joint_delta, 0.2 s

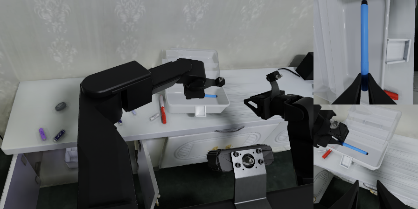R joints -16 38 -9 -129 -51 -4 85, 507 -286 516, 77 28 -57, 34 -94 0, 29. L joints 83 0 -86 67 58 -28 -66, 631 -135 436, 33 -26 -91, -93 9 -36, 10. Torso joints 274. Base. Camera 81 193 1022, 64 -23 -73, -20 -97 12

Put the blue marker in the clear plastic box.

R500500500500500500500501 L497536483438470484540490 B500500500
